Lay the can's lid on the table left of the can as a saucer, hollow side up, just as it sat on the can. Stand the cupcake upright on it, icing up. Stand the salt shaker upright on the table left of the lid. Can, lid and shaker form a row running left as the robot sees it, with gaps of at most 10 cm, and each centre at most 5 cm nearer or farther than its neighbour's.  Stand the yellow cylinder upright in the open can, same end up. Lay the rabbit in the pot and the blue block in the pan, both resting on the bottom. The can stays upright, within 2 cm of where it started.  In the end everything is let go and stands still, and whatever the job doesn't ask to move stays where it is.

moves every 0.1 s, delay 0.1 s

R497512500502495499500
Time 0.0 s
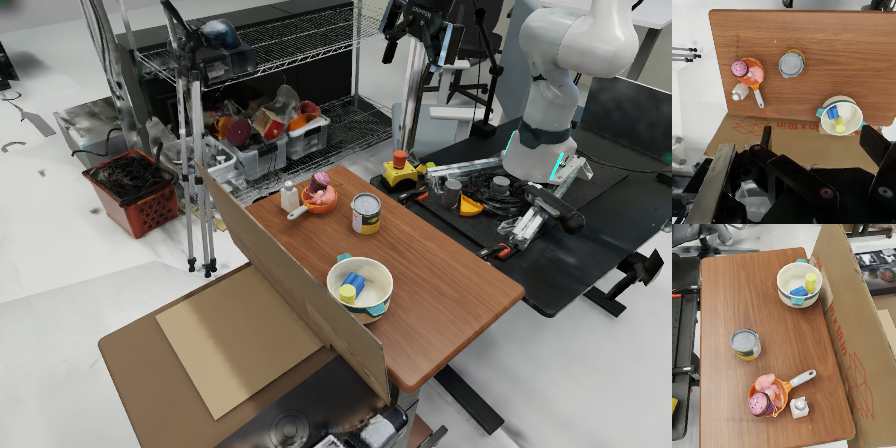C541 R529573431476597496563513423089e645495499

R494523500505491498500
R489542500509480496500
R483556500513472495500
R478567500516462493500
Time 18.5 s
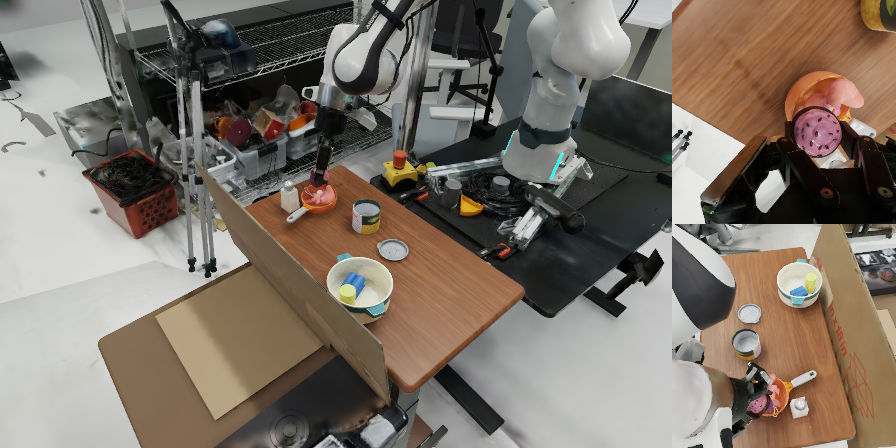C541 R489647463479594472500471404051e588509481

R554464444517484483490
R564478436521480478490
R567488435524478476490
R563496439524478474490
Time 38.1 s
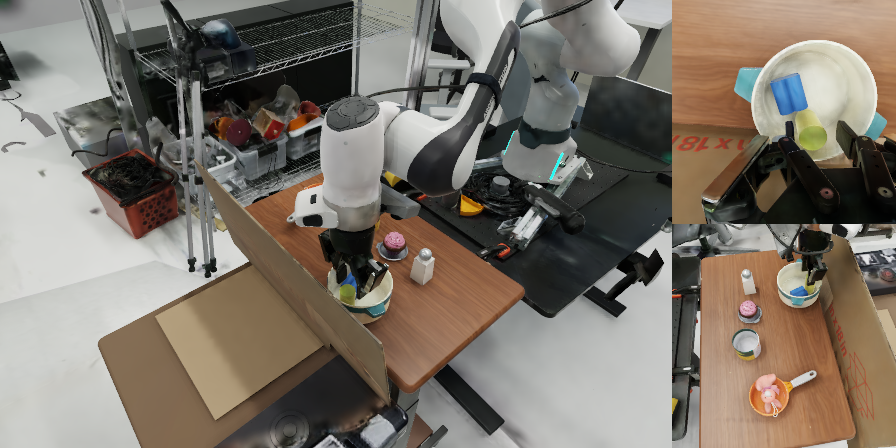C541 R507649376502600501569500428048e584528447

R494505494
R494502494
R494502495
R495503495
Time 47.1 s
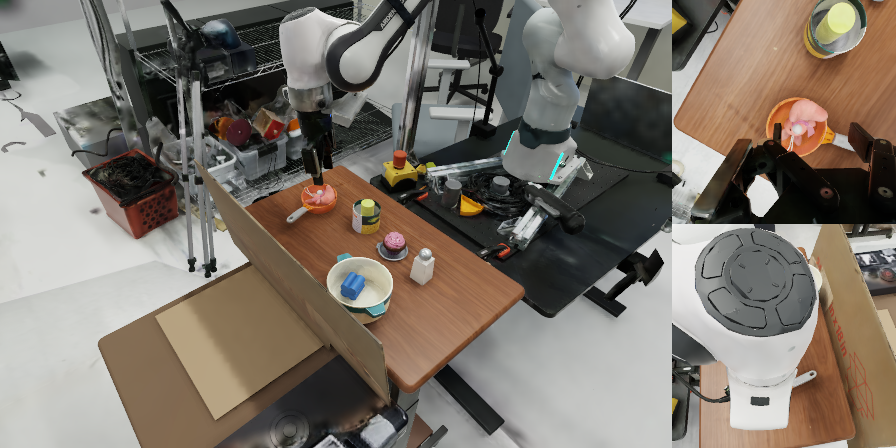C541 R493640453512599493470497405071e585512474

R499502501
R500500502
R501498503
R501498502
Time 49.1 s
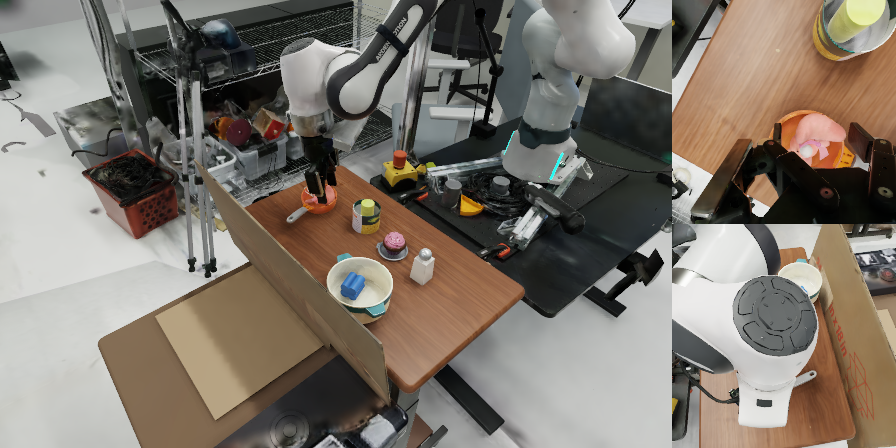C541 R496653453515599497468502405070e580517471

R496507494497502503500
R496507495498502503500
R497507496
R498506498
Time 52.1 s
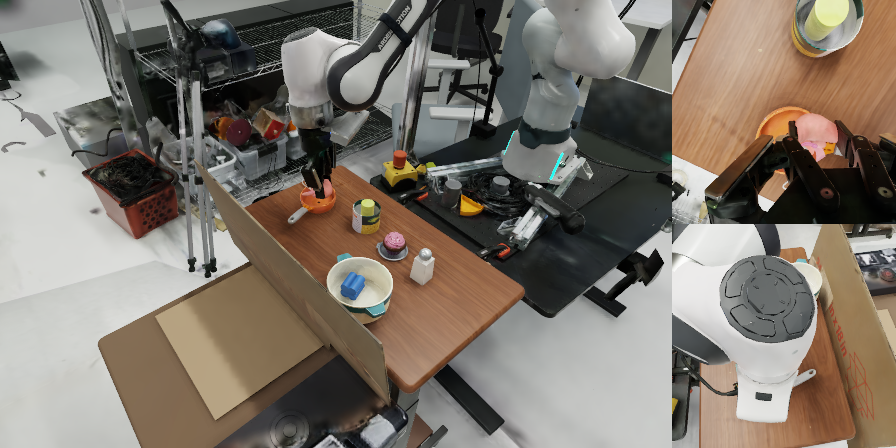C541 R493646448511599492462497408042e583514471

R523469425500541497490
R526481416499546496490
R526488416499551494490
R523491418498553494490
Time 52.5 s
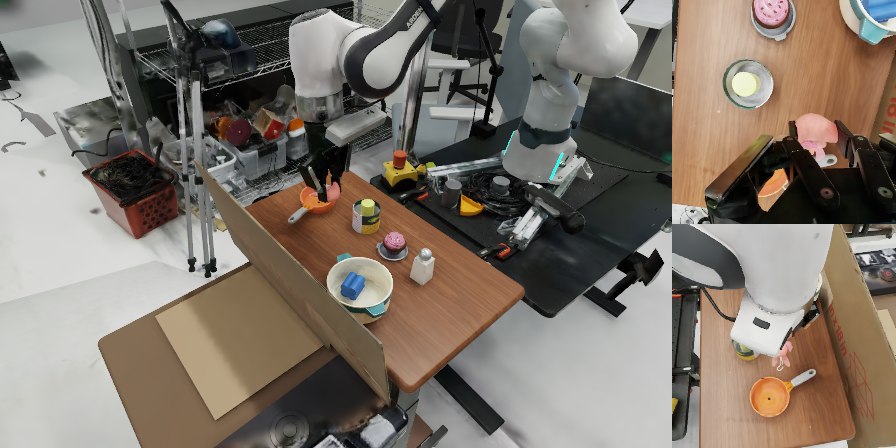C541 R498635426509599487431496428042e590510468

R518491419498554494490
R515490419498554494490
R513490419497551494490
R511492418497549494490
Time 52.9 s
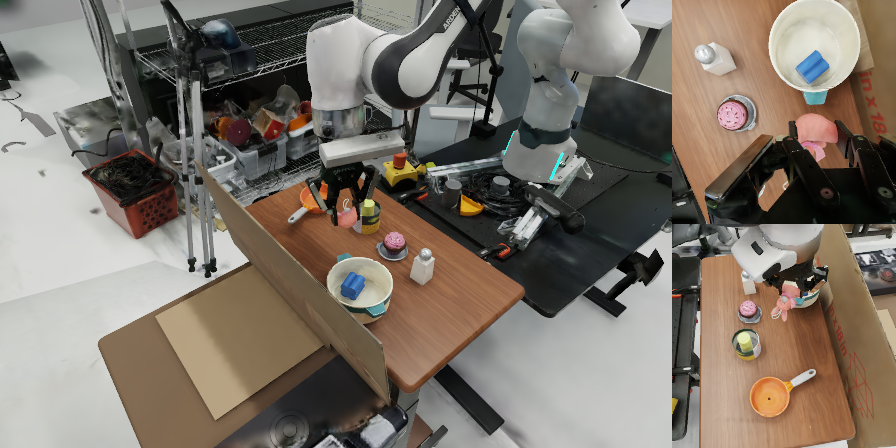C541 R506631401507598480404501471042e594510461

R509507421498541494490
R507521424498534495490
R502541445500523497490
R497554464500514498490
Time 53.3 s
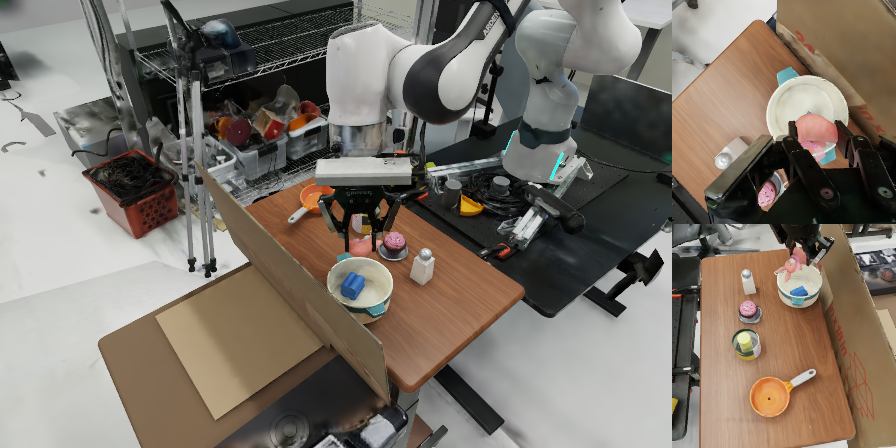C541 R511629378504597474401507508042e596513455

R493555482501508499490
R491549491501506500490
R491540493500505500490
R493534492499504501490
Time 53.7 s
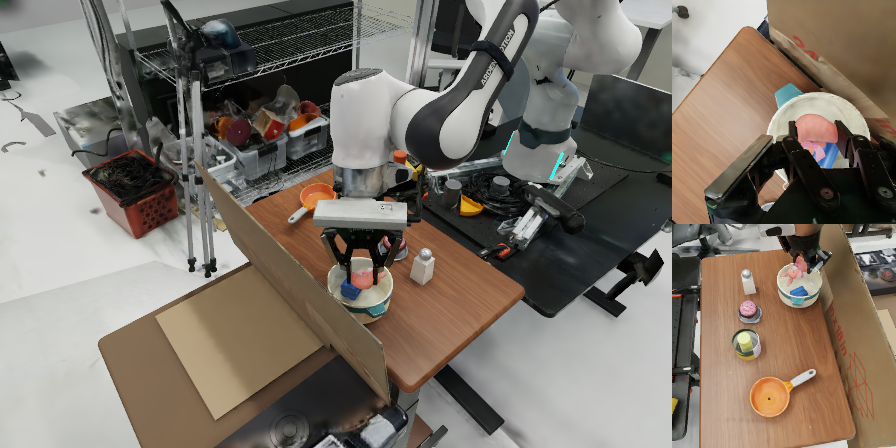C541 R512643373504597475401508515042e593519448

R494529492
R494527493
R495520494
R495514494
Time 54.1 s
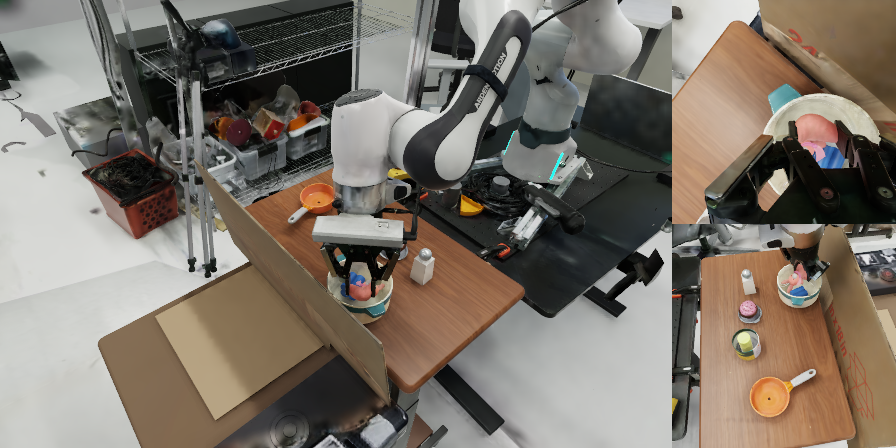C541 R511650373503597475402508517042e591523445

R495510494
R495508495
R495508495
R496507496
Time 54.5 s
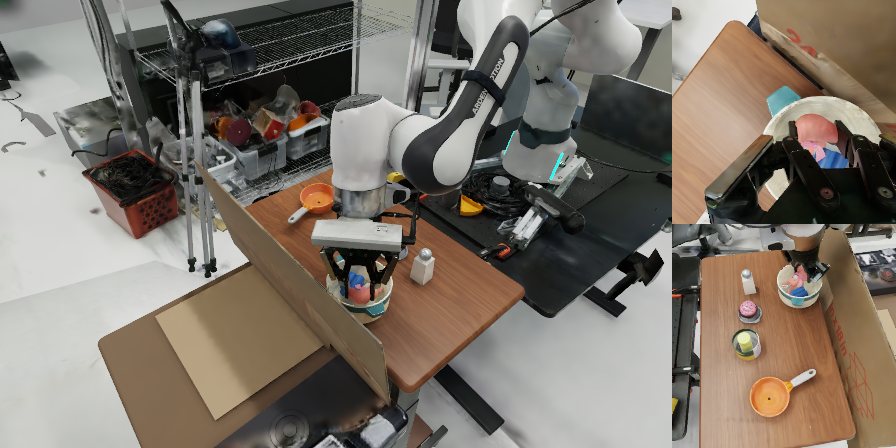C541 R511651372503597475402508518042e591524445

R497506497
R499503498
hold
hold
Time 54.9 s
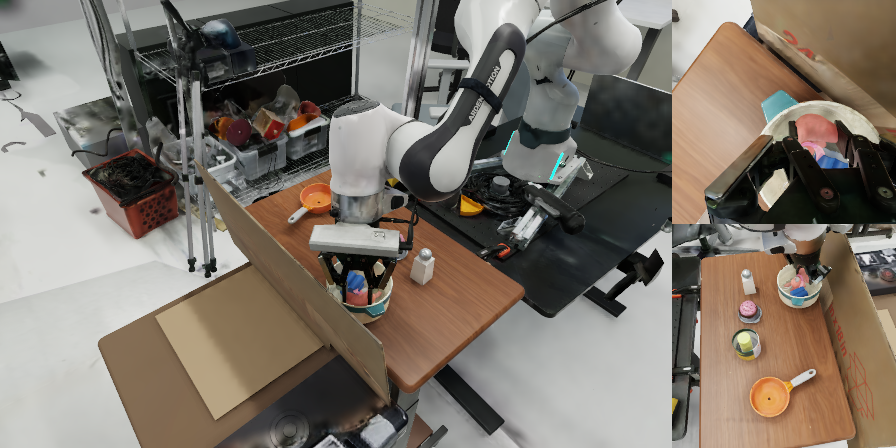C541 R510654371502597474402507518042e590526444

R500498500
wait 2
R501499501
R501499501
R501499501
R501499501
R501499501
R501499501501500499516
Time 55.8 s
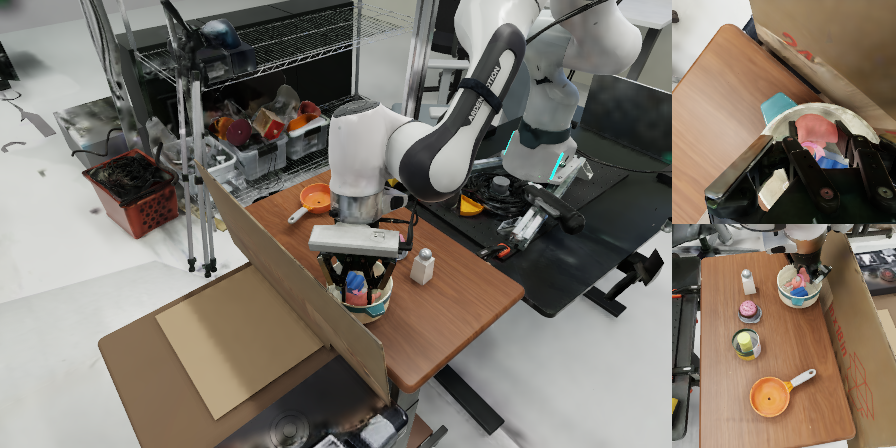C541 R510653371502597474402507518042e590526443

R501499501501500499516
R501499501501500499516
R501499501501500499510
R501499502
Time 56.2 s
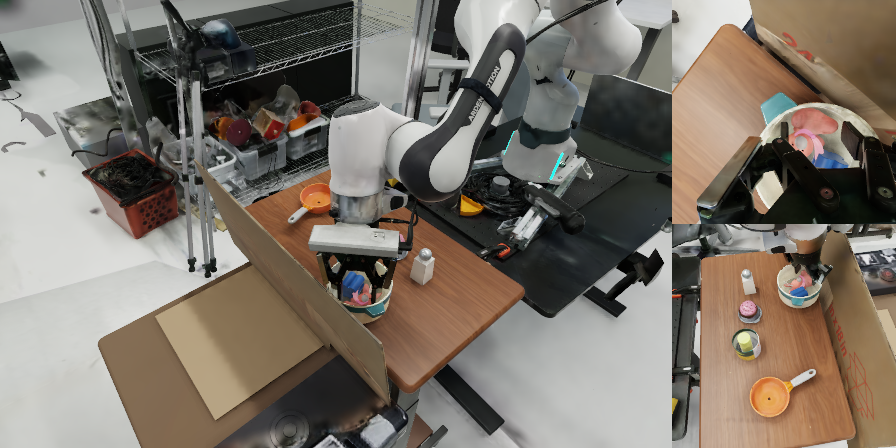C541 R510653371502597474402507518058e590526443

R502499502
R502499502
R501499502
hold
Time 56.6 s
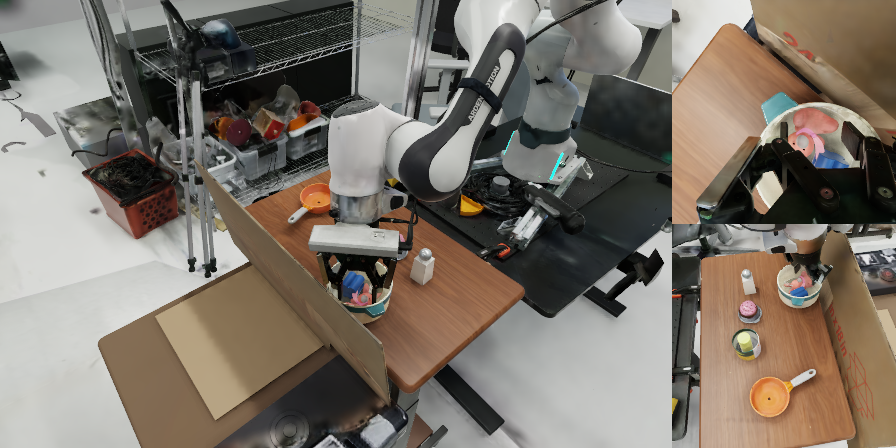C541 R510653371503597474402508518059e590526443

hold
hold
hold
hold
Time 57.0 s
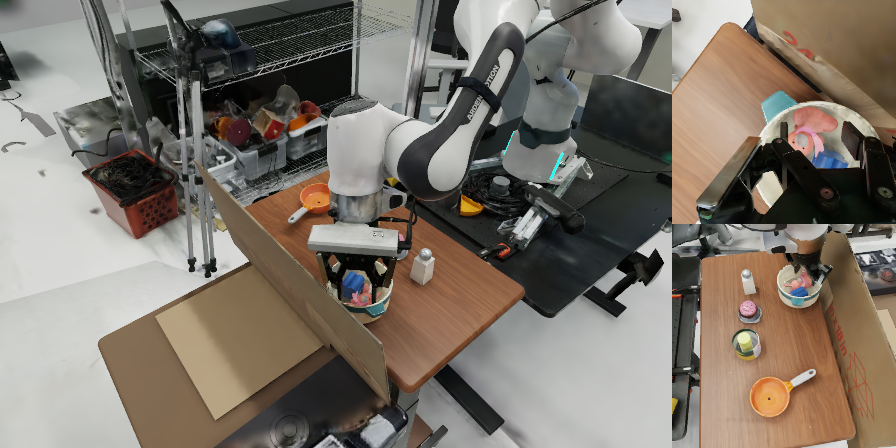C541 R510653371503597474402508518059e590526444

R501490504501494503500
R501481508503489505500
R503478511507474509500
R505479513510461513500
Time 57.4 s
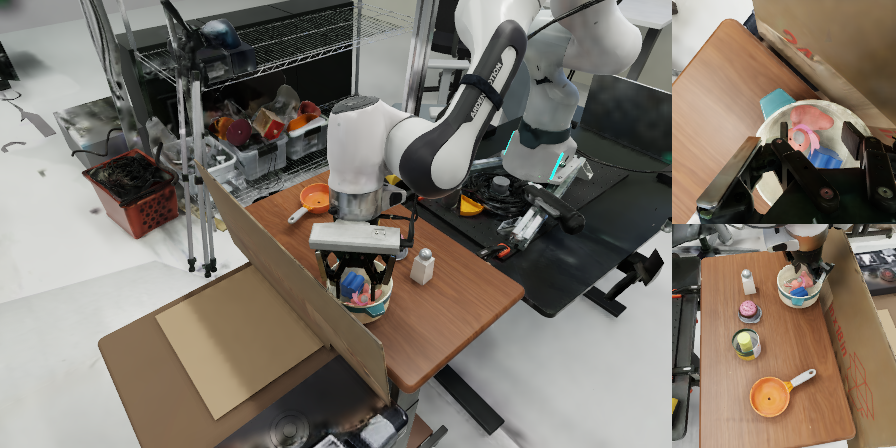C541 R509651372502597477401505512059e590525444

R508484515513451514500
R510489515514447513500
R511492516516445511500
R510493517517444510500
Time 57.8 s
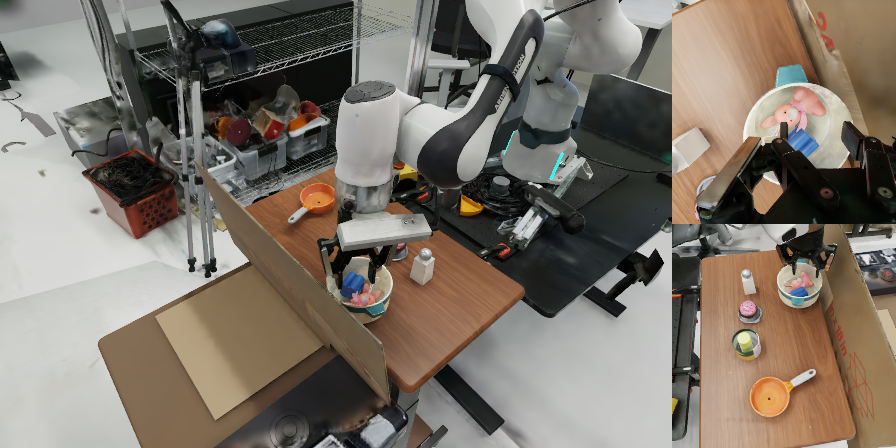C541 R509646376496599490406493467059e593522445

R510493518518443507500
R511492519518443505500
R510494514513459503500
R509496509507475501500
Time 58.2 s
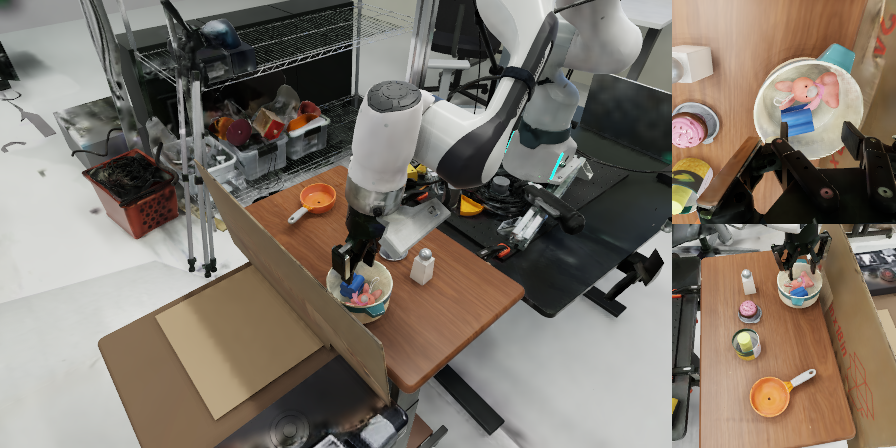C541 R510643381489599505436497423059e595520445

R508499505503487500500
R508500503501492499500
R507501502500494499500
R507501501500495499500
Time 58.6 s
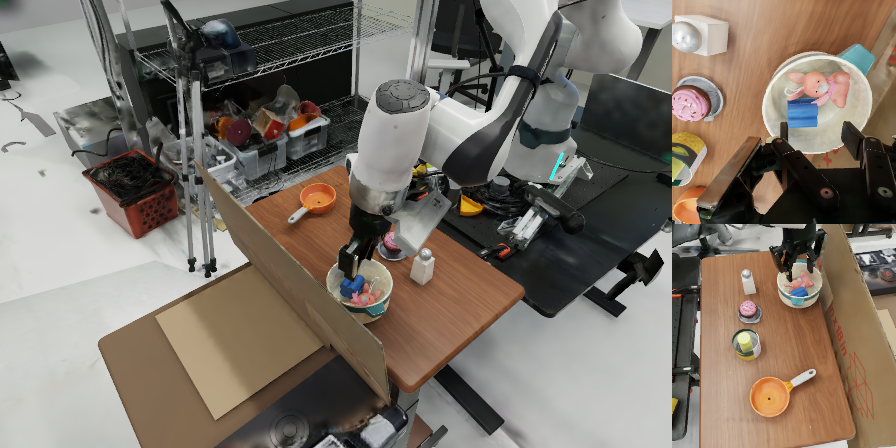C541 R510643382488599508447500415059e596519445

R507500500500496499500
R505500499
R503500499
hold
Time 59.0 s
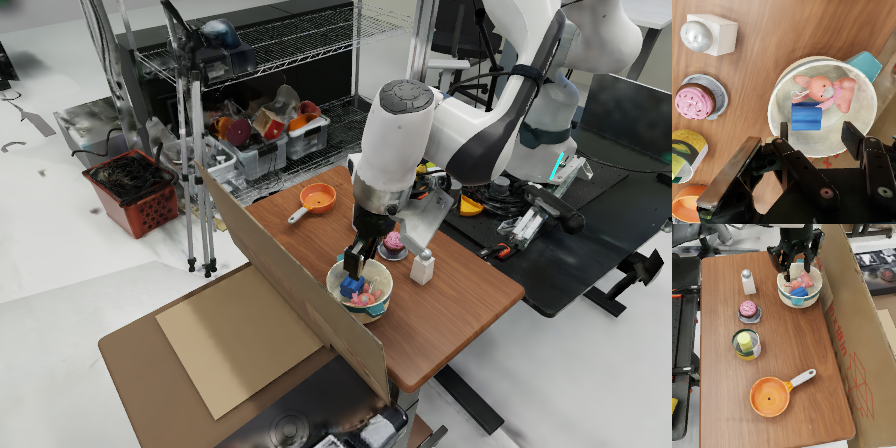C541 R512643383488599508450501413059e597518446

hold
R498501498
R499501498
R499501497
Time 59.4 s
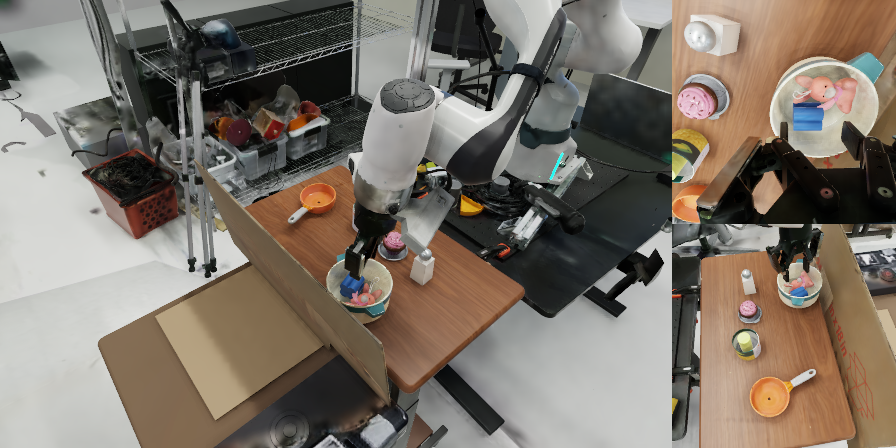C541 R512643383488599508450501413059e597518446

R499501497
R498501498
R498501498
R498501498
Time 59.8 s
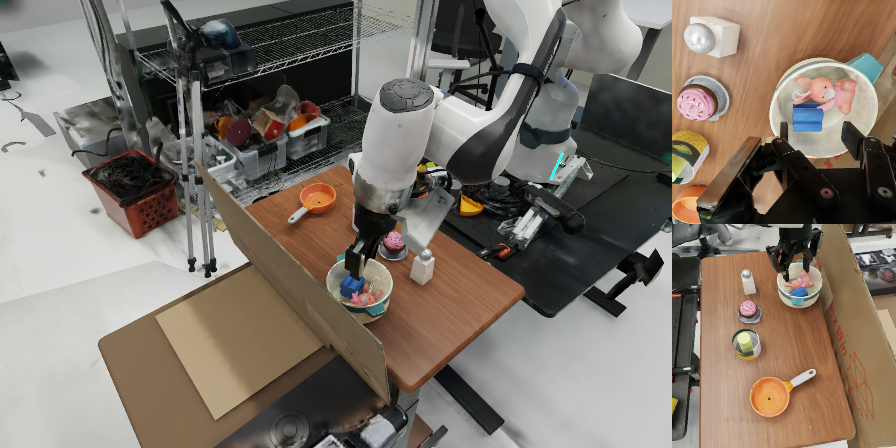C541 R513643383489599508450501413059e597518446

R495513500499501501494
R492525503500501501494
R492532504
R492536505
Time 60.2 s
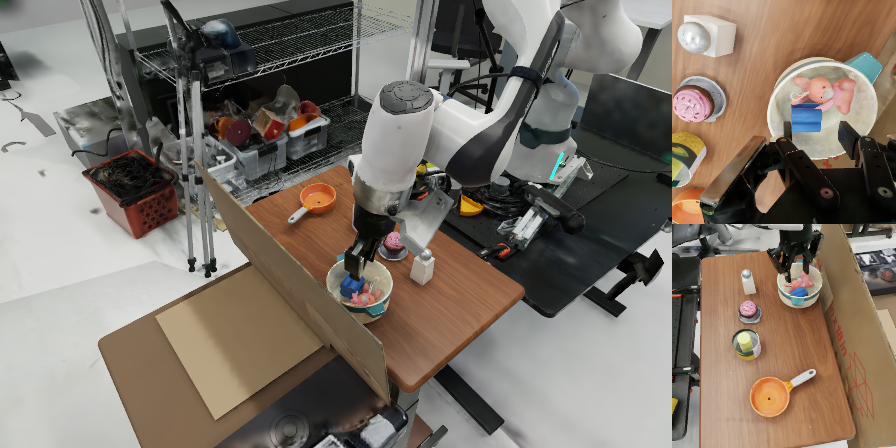C541 R512644383488599507450500413052e597518446

R493532503
R493527502
R493523501
R493521500
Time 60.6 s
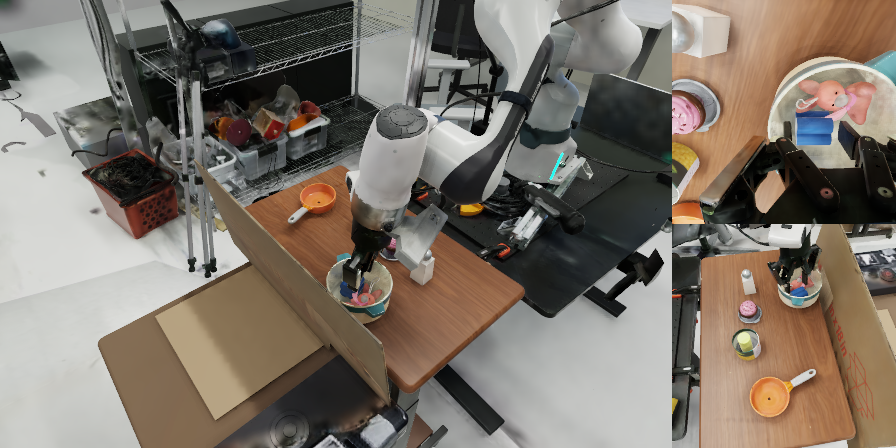C541 R511653384488599508450501414052e595522443

R493516499
R494512498
R494508497
R494505497
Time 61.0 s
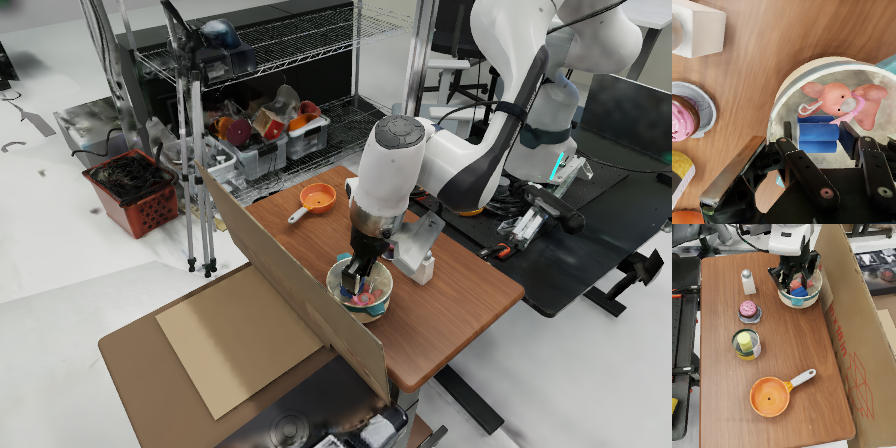C541 R511657385488599508449501414052e594524442

R494504497
R494504497
R495504497
R497504497
R499503498
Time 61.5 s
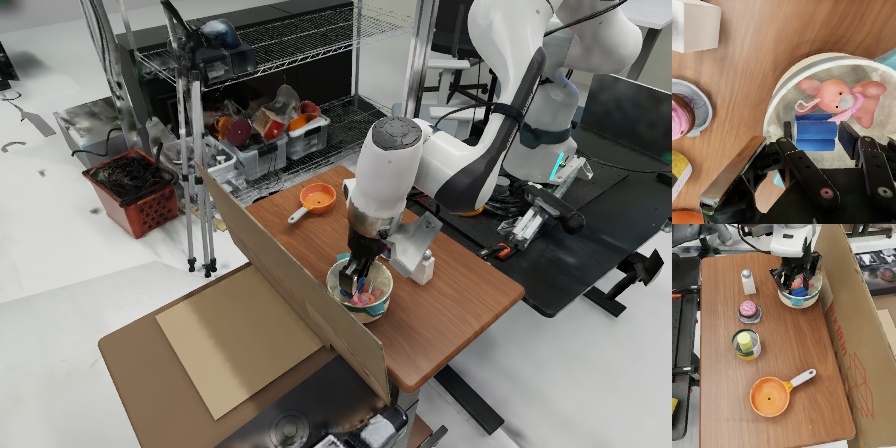C541 R510657385487599508449500414052e593525441

R500502498
hold
hold
R501498501
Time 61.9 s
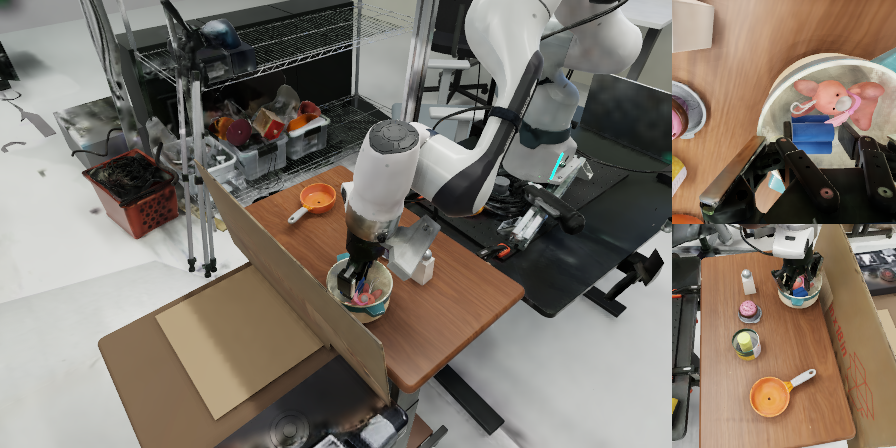C541 R509658384488599507449500414052e592526441

R501499502
R502499502
R502499502
R502499502
R502499502
R502499502
R502498502500501499460
R502498502500501499460
R502498502500501499460
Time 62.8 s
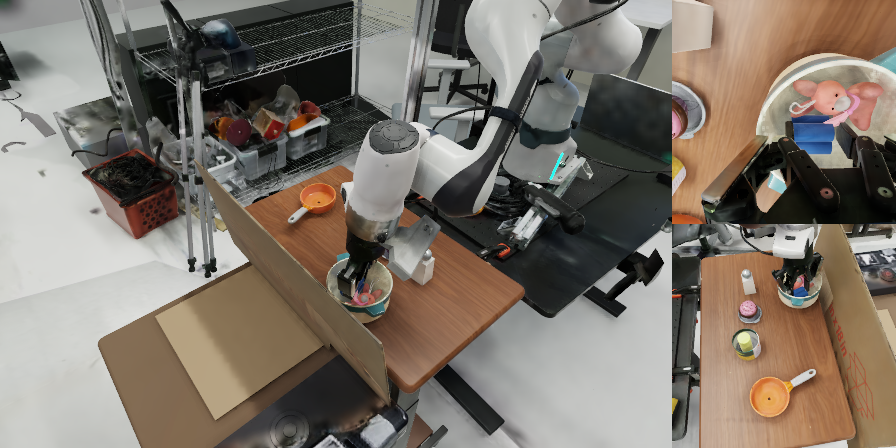C541 R509658384488599507449500414049e592526441

R502500501500500500460
R502500501500500500460
R502500501500500500460
hold
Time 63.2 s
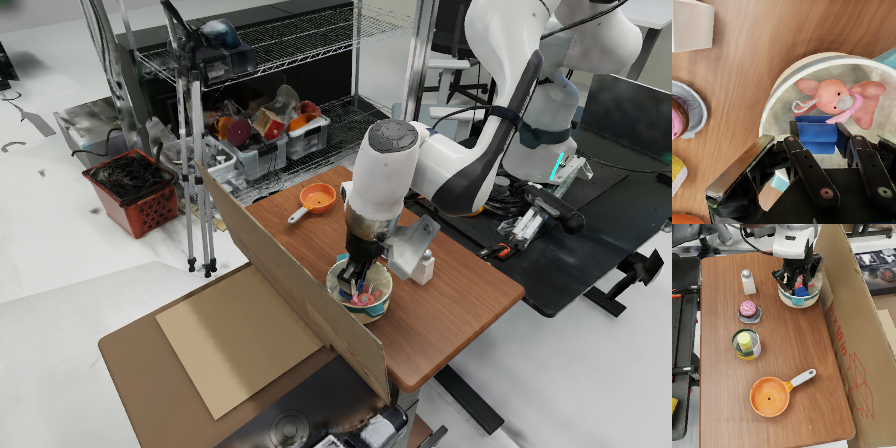C541 R509658384488599507449500414040e592526441

hold
hold
hold
hold
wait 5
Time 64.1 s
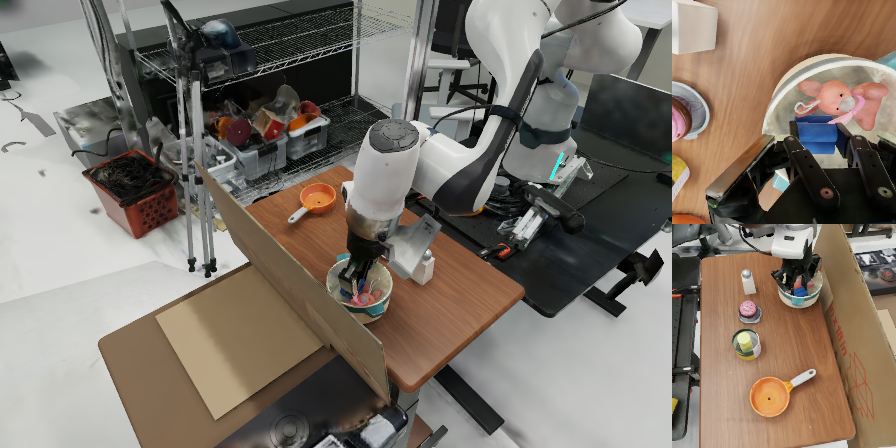C541 R510658385488599507449500414040e592526441

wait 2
R499490499
R499480499
R499468499
R500460501
R499447510501504499490
R498438518501507499490
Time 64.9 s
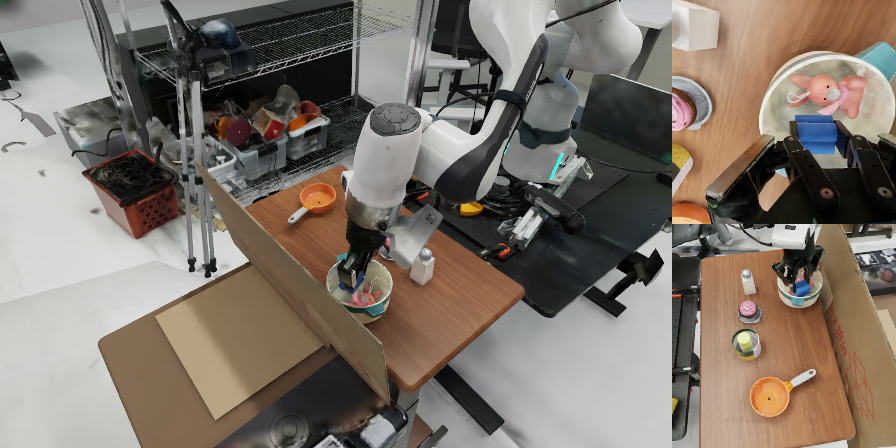C541 R509650383488599506449499414040e594522444

R491446543501518499490
R486458563500529499490
R483479580500539498490
R482494588500545497490
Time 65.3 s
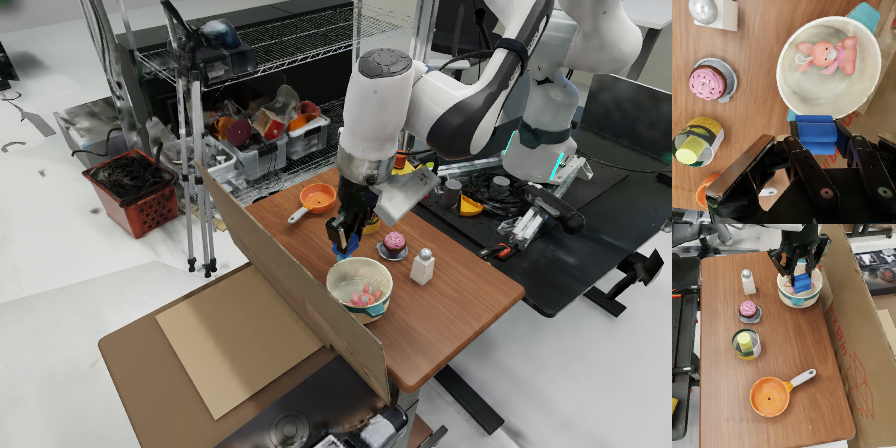C541 R505635394489599507435499424040e597514451

R481502589500549498490
R480505588500551498490
R480504585501551499490
R480502583501550499490
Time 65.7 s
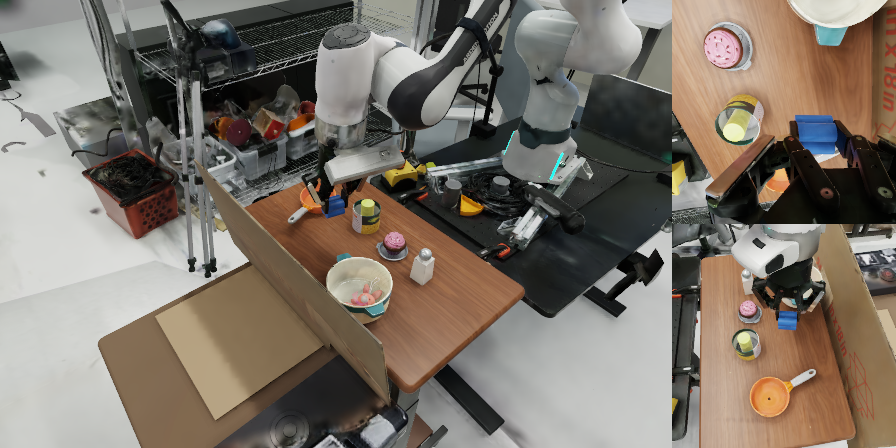C541 R499635421496599511407500462040e596511457

R479503581502546500490
R478504580502542500490
R482519562502530500490
R485533545502520500490
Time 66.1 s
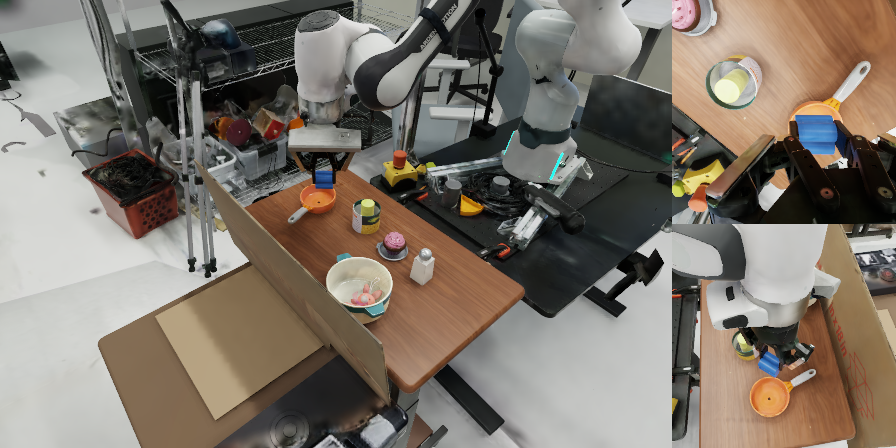C541 R494636444500599512400500501040e593511461

R489541522502511500490
R489543507502506501490
R488540499502503502490
R487536497501502503490
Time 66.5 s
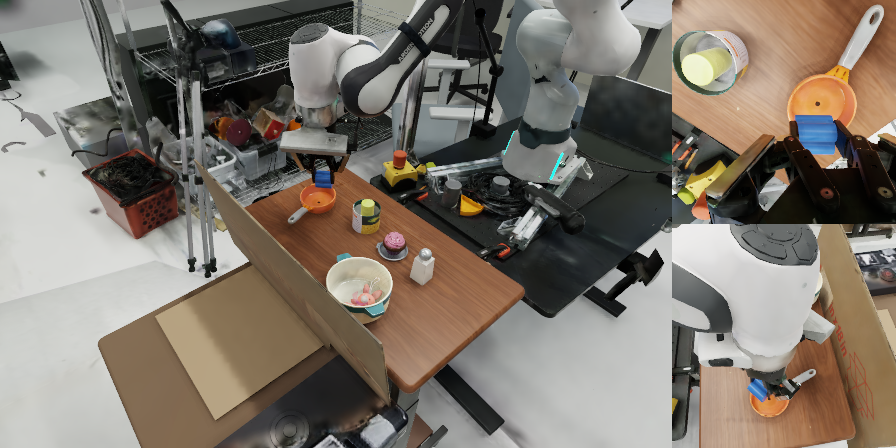C541 R493646456505599513401503516040e588514461

R486530498501502503490
R485526499500502503490
R485518499500502503490
R484511499500502503490
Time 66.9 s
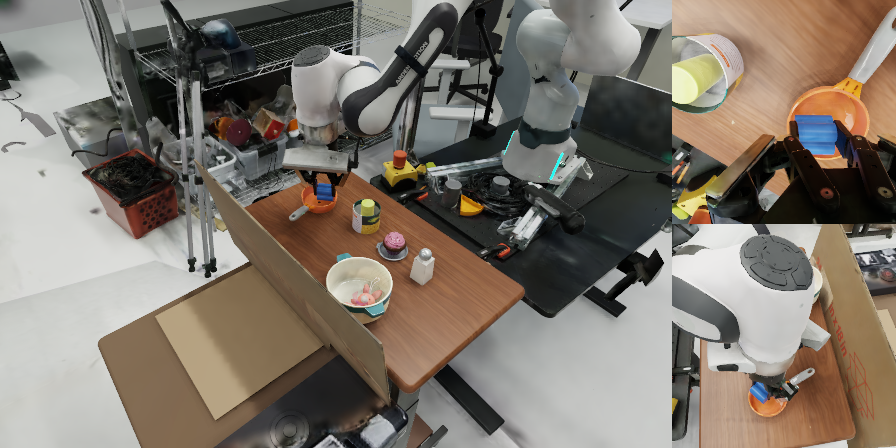C541 R494654455505599514402503517040e585518458

R485506499500501503490
R485504498
R485503498
R485503498
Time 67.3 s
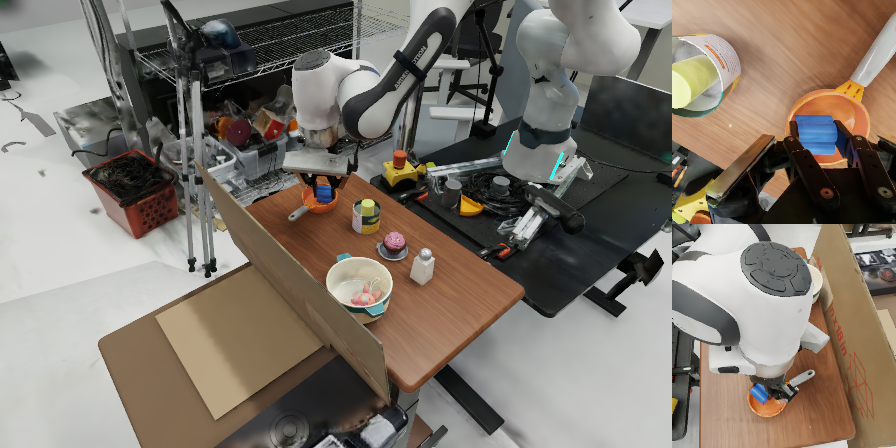C541 R493655455504599514402502517040e585519458

R487504499
R490504500
R494503500
R497502499
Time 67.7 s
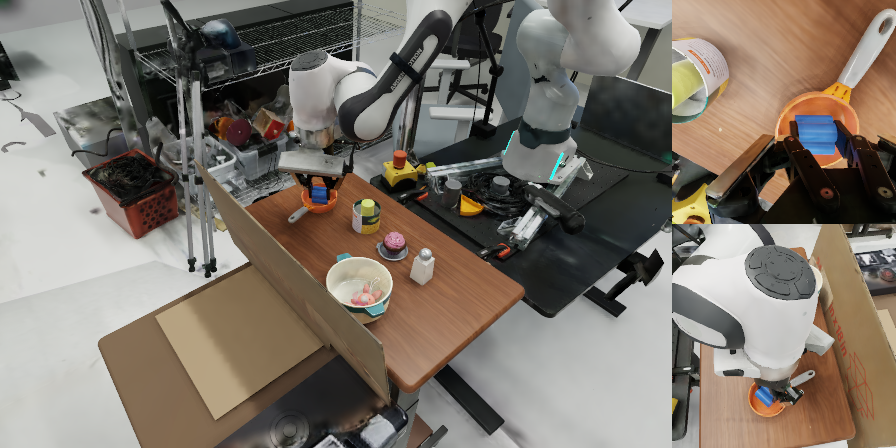C541 R490656455503599513402500518040e583520458

hold
hold
R502498500
R502498501
